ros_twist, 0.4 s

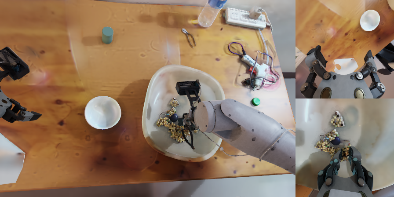R 376 -92 33, 21 2 -98, 11 -99 0, 20. L 392 391 187, 42 -39 -82, -69 -73 0, 121. Camera 142 205 874, 34 -19 -92, -4 -98 18

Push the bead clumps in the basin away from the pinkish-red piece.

right_twist: {linear: {x: -0.001, y: 0.000, z: 0.072}, angular: {x: 0.00, y: 0.00, z: 0.00}}
right_gripper: {position: 0.018}
left_twist: {linear: {x: 0.000, y: 0.000, z: 0.000}, angular: {x: 0.00, y: 0.00, z: 0.00}}
left_gripper: {position: 0.121}
